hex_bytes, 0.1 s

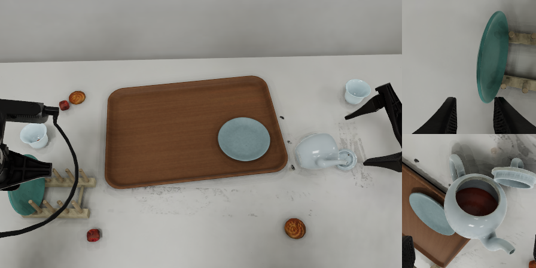R 294 564 365, -60 76 24, 38 53 -75, 87. L -325 496 256, -33 90 28, 94 31 12, 27. Camera 672, -1 83 56, 100 2 0

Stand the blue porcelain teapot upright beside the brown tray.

8058037FB8008008001F27FB7F57FF8007F57F6B89
